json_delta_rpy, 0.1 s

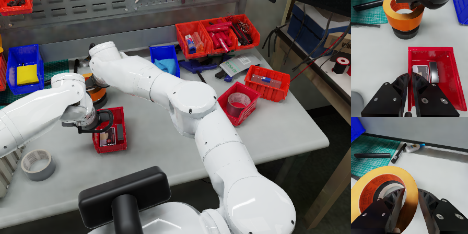R 753 -55 67, 64 6 -77, 12 -99 3, 25. L 544 13 65, 45 -10 -89, -21 -98 1, 3. Camera -161 17 828, 62 -26 -74, -38 -93 0

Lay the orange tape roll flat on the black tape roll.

{"right": {"position": {"x": 0.1, "y": 0.0, "z": -3.9}, "grip": 0.00}, "left": {"grip": 0.00}}
